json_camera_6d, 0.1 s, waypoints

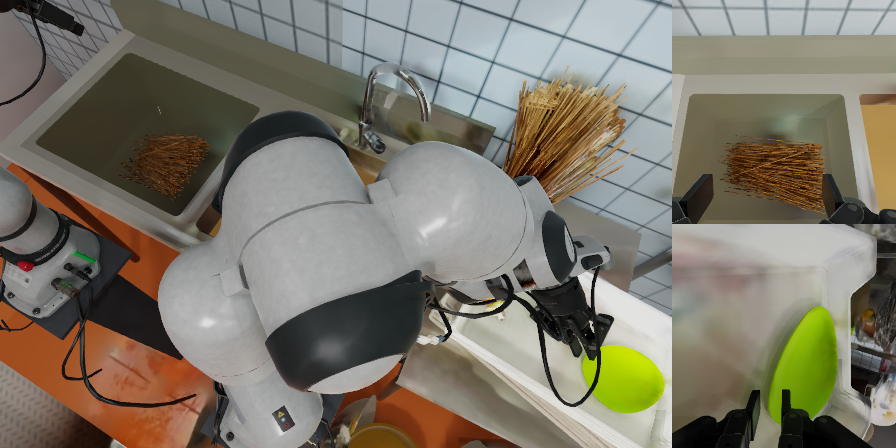R 440 225 737, 51 81 30, 54 -3 -84, 22. L -533 -392 817, 24 2 97, 88 42 -23, 90. Camera 1208, 0 -45 -90
{"right": {"position": [0.440, 0.225, 0.737], "rotation": [0.672, -0.585, 0.453, 0.540, -0.030, -0.841], "gripper": 0.022}, "left": {"position": [-0.533, -0.392, 0.817], "rotation": [0.413, -0.907, -0.083, 0.878, 0.421, -0.229], "gripper": 0.090}}

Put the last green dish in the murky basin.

{"right": {"position": [0.451, 0.232, 0.736], "rotation": [0.674, -0.585, 0.452, 0.541, -0.028, -0.841], "gripper": 0.022}, "left": {"position": [-0.533, -0.392, 0.817], "rotation": [0.413, -0.907, -0.083, 0.878, 0.421, -0.229], "gripper": 0.090}}
